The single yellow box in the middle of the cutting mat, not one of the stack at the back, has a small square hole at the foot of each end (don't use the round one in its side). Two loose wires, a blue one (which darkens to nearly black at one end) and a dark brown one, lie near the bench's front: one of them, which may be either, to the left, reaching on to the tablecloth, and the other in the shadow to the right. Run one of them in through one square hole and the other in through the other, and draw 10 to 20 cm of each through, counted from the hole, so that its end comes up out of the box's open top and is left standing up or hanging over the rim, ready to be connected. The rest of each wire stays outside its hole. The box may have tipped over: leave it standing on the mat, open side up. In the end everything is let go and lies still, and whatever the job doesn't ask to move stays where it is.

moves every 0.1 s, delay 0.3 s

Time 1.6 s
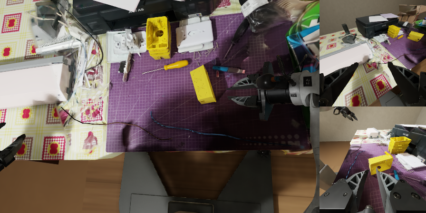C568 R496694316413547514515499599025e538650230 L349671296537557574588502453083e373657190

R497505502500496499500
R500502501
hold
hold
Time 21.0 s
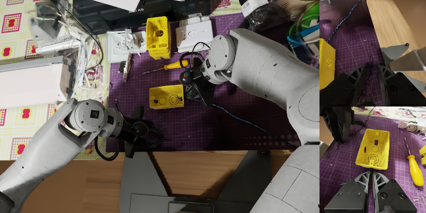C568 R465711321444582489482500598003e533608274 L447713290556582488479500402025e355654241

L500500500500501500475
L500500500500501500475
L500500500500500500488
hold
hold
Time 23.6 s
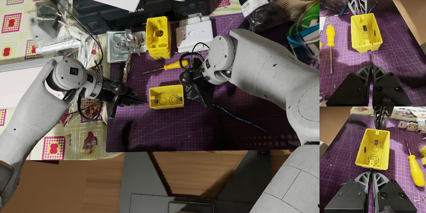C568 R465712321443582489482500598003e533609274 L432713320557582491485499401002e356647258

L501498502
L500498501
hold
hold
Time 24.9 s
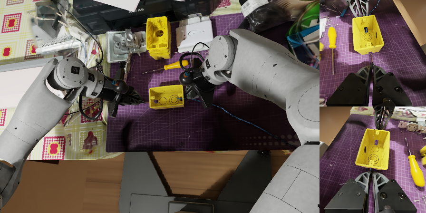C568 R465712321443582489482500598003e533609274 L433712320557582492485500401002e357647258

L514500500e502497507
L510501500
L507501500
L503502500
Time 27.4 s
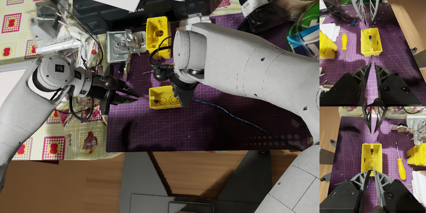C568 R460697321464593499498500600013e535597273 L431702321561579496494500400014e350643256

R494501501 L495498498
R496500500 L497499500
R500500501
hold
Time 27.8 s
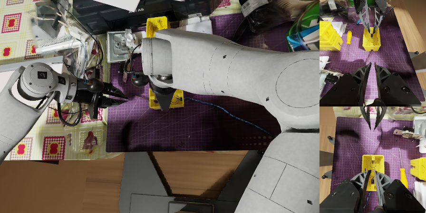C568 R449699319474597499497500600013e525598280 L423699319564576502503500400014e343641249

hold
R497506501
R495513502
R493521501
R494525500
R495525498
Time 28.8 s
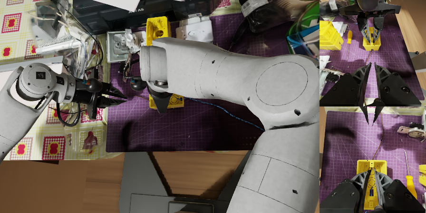C568 R446708320474596499497500600013e520604282 L423699320565576502503500400014e343640249

R499505500
R501503500e501506499
R501502499e502505498
hold
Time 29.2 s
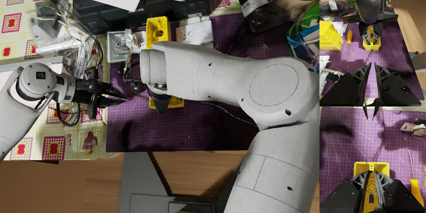C568 R445712320474597499497500600013e518607282 L423699320565576502503500400014e343640249

hold
hold
hold
R501501500500500500486
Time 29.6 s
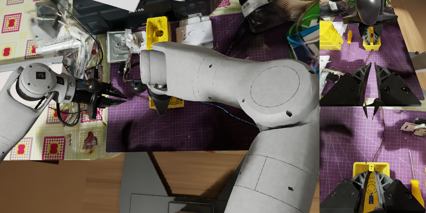C568 R445713320474597499497500600014e518608282 L423699320565576502503500400014e343640249

R500500500500500500486
hold
hold
hold
hold
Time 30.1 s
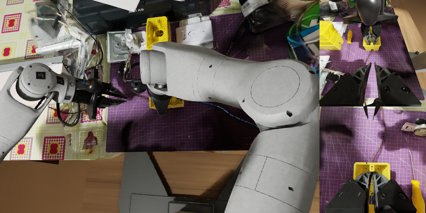C568 R444713320474596499497500600002e518608282 L423699320565576502503500400014e343640249

R504499501
R508498501
R515495500
R519492500
R519485501
R519481502
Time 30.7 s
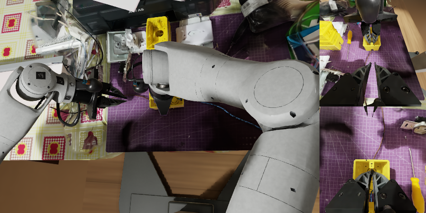C568 R446713320474596499497500600002e519608281 L423699320565576502503500400014e343640249

R516476502500499502499
R514474501500500503499
R516475501500500506499
R519478500500499509499
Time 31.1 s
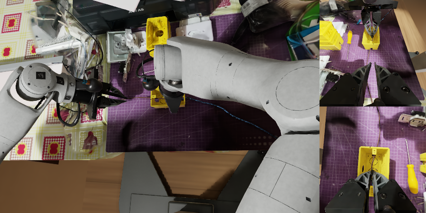C568 R454708320474597499497500600002e525604279 L423699320565576502503500400014e343640249

R525483500500500511499e533502476
R528488498500500512499e533506473
R528494495499501511499
R527497494499500508499
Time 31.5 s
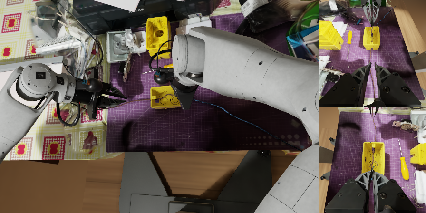C568 R462699320465594499497500600002e536599272 L423699320565576502503500400014e343640249

R517498489500501506499
R509499485500504504499
R491497478499505502499
R480495475499507501499
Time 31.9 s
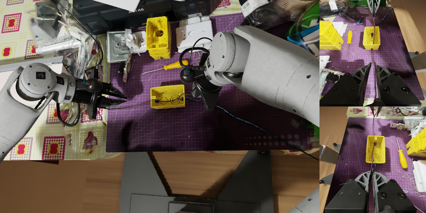C568 R472697318453588499497500600002e546601263 L423699320565576502503500400014e343640249

R472495472500508501499e508509487
R471496473500509501499e507513488
R467498473499509502499
R467500476500509502499
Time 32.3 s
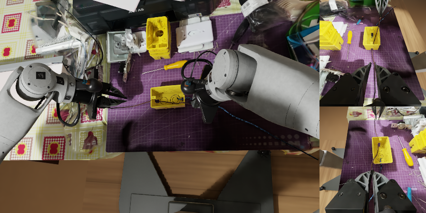C568 R471697310451587504508500600002e551602256 L423699320565576502503500400014e343640249

R470503481500508501499
R471504484499506501499
R478503490500503501499
R485501493500502501499
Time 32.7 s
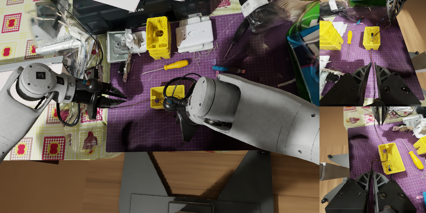C568 R460697301452587512523499597002e552607254 L423699320565576502503500400014e343640249

R492499497
R495498499
R498498500
R498498500
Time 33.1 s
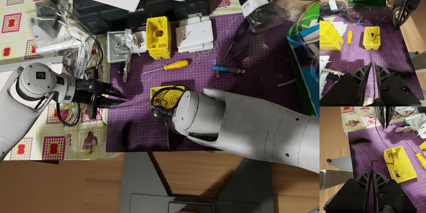C568 R453699298453587514529500596002e550611256 L423699320565576502503500400014e343640249

R498498500
R498498500
R498498500
R498498500
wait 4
Le493488506
Le487475511
L497501500e485469515
L498499501e487466516
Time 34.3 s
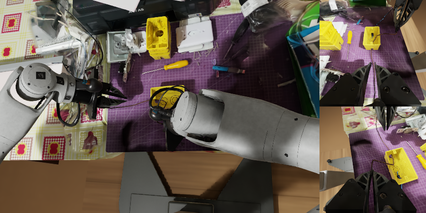C568 R452699298452587514528500596002e550611256 L423699320565576502503500400014e343640249

L497499502e488463518
L495497505e489459519
L493498506500497501500e491461517
L494500504500497500500
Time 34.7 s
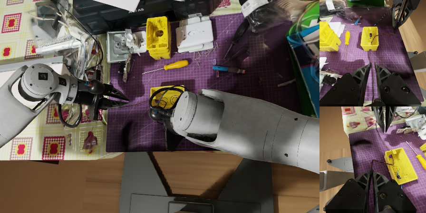C568 R452698298452587514528500596002e550611256 L424699318565576500501500400014e338631254

L494501502
L496501500e496479508
L498501500e497482508
L496501501
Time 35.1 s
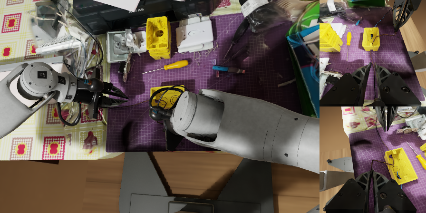C568 R452698298452587514528500596002e550611256 L424698319564576501501501400014e337624258

hold
L499502499
hold
hold
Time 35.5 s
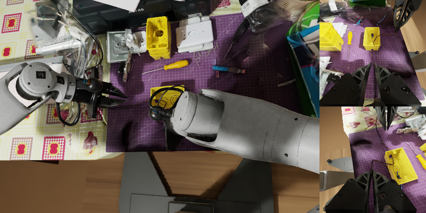C568 R452698298452587514528500596002e550611256 L423698320564576502502501400014e336620259

hold
R501500500500500500519 L500499500
R501500500500500500519 L500498499
R501499500500500500514 L500496499
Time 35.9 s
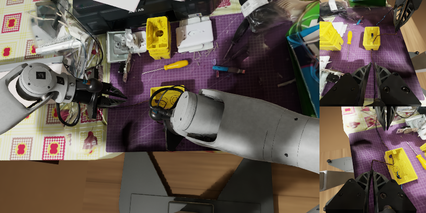C568 R452698298452587514528500596002e550611256 L423699320565576502503500400014e336619259

R502498500 L501494499
R508483499 L514494500499501505500
R515468499 L526494501499501510500
R528473511501495504500 L550493502500504515500
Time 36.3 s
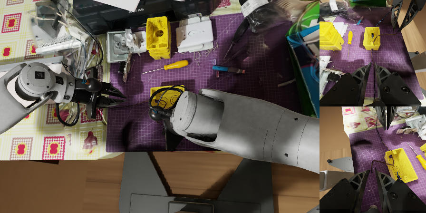C568 R452698298452587514528500596020e550611255 L423698320564576502503500400014e336619260

R540487520502490507500 L561495503500504519500
R555501528501490506500 L565495502501505517500
R557505530501489507500 L558499501501504514500
R553506529501490506500 L542503501500502511500
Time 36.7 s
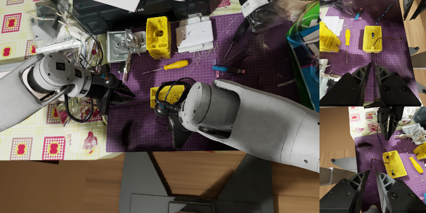C568 R459689299447584511521501598020e555606250 L433697320548588501504499400014e344620268

R548506525501492504500 L533504500500502508500
R532505518500494503500e498508503 L521503501500501506500
R521505512500497501500e498509502 L515502499500501504500e518492511
R508503504 L507501500e508493507
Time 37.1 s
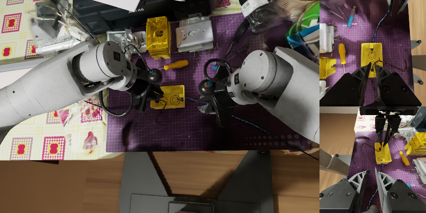C568 R479689308437578503504500600020e557603245 L452698320530595500501500400014e363622283

R503502501 L502499501
hold
hold
hold
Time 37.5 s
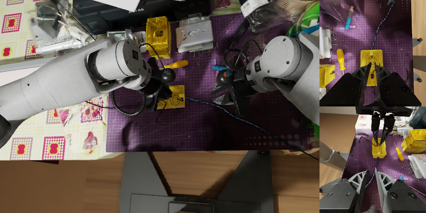C568 R486690312436577500500500600020e557605246 L457699320526597500500500400014e370620287

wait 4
L502507500501500500500
L504514500502500500500
L506522498
L507526498
L506525498
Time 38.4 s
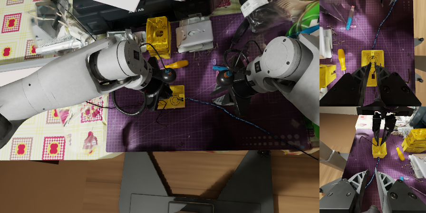C568 R486690312436577500500500600020e557605246 L457700321526597501500501400014e370621287

L506521498e509503502
L504514499e506498503
L502508500
L502504501
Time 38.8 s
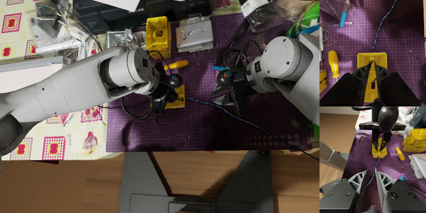C568 R486690312436577500500500600020e557605246 L460709321526597502500502400014e373625286

L502504500
L501503500
hold
hold
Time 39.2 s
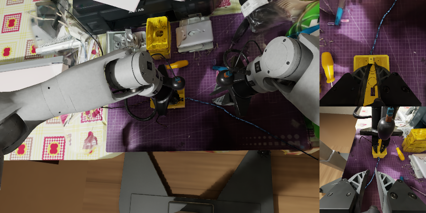C568 R486690312436577500500500600020e557605246 L461712321526597502500502400014e375625287

hold
L500500499500500500487
L500500500500500500487
L500500500500500500495
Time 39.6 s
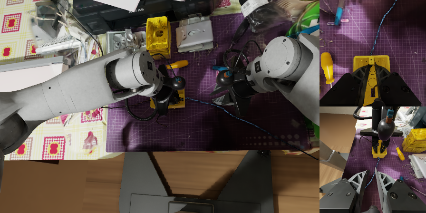C568 R486690312436577500500500600020e557605246 L461713321526597502500502400014e376625287

hold
hold
hold
L497498500
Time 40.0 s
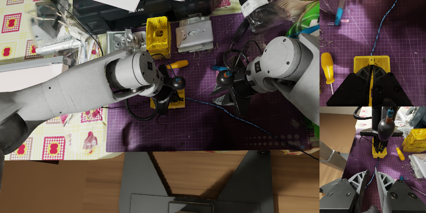C568 R486690312436577500500500600020e557605246 L461713321526597502500502400002e375625287

L493496500
L487492501499500500499
L484489503
L483485506
L483483506e485480502
L485479506500500498499e484478501
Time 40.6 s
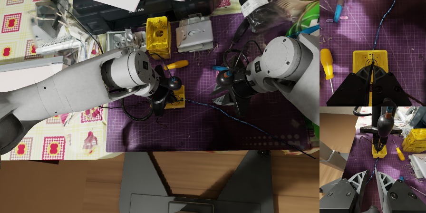C568 R486690312436577500500500600020e557605246 L457711320525597500500500400002e373624287

L485476507
L485476505501500497499
L485477503501500495499
L479481503501499490499
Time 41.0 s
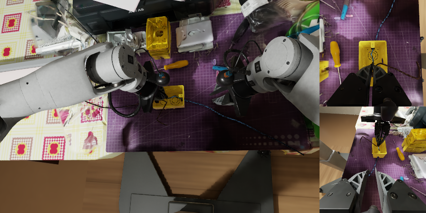C568 R486690312436577500500500600020e557605246 L451705321527596499499499400002e366618286

L475484502501499487499
L469493501500498488499e464493475
L471497500500499488499e470494476
L472503501501499491499
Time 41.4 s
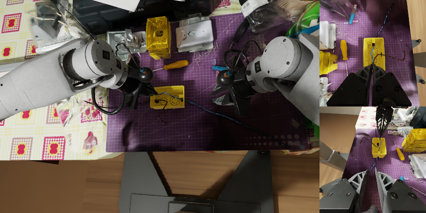C568 R486690312436577500500500600020e557605246 L446698322534594499498500400002e358614283

L475508500500499494499
L484507499500499496499
L489505501
L495501501
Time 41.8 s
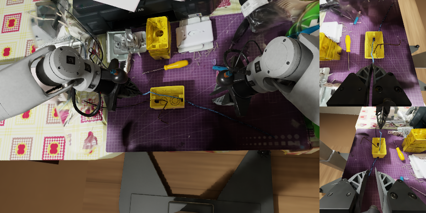C568 R486690312436577500500500600020e557605246 L435697322551586499499500400002e345612274

L498499502
L499499502
L500499502
L500499502
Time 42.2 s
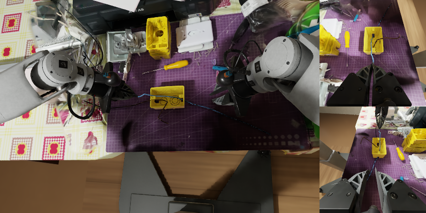C568 R486690312436577500500500600020e557605246 L431699322553585499500500400002e343613271

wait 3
L500499501500500500519
L500498501500500500519
L499498500500500500514
hold
L492483499
L486467499
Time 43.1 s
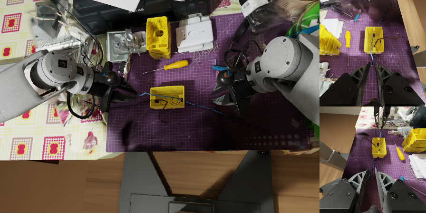C568 R486690312436577500500500600020e557605246 L431699322553585500500500400019e343612271

L477474500501500493500
L472489497501501488500
L472504495499499491500
L481506497499499494500
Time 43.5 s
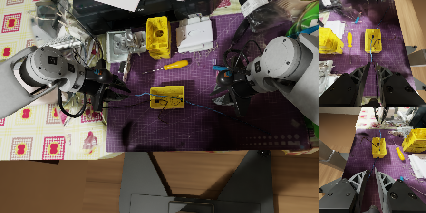C568 R486690312436577500500500600020e557605246 L427691322555584499499500400019e340610269

L492503497499500497500
L496502498
hold
hold
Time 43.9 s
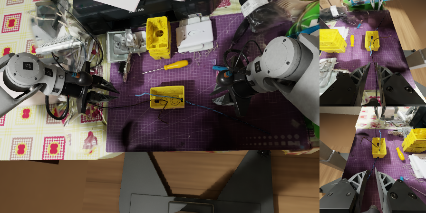C568 R486690312436577500500500600020e557605246 L419691321564577499498500400019e335609262

hold
hold
hold
hold
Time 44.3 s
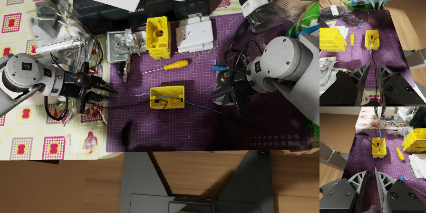C568 R486690312436577500500500600020e557605246 L419691321564577499498500400019e334609262

hold
hold
hold
hold
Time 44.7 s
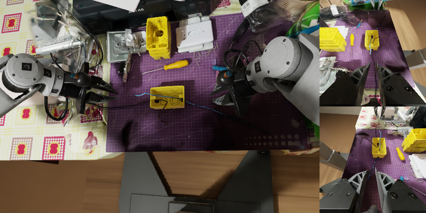C568 R486690312436577500500500600020e557605246 L419691321564577499498500400019e334609262

hold
hold
hold
hold
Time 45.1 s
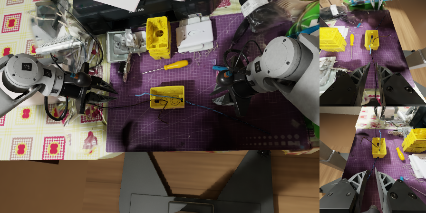C568 R486690312436577500500500600020e557605246 L419691320564577499498500400019e334609262

done
